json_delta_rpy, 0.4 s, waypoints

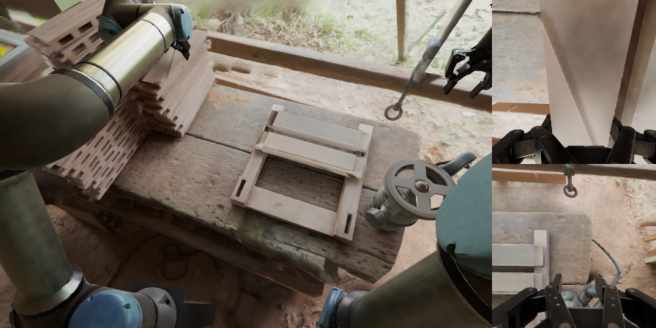R 592 -426 325, 0 0 -100, -23 -97 0, 50. L 810 391 249, 34 -8 -94, 21 98 0, 76. Camera 78 -7 763, 50 14 -86, 15 -99 -7

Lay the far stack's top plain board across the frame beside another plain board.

{"right": {"position": {"x": 0.0, "y": 0.1, "z": -0.1}}, "left": {"position": {"x": -6.4, "y": -15.0, "z": 31.9}, "rotation": {"roll": 0.0, "pitch": 0.7, "yaw": -1.6}, "grip": 0.42}}
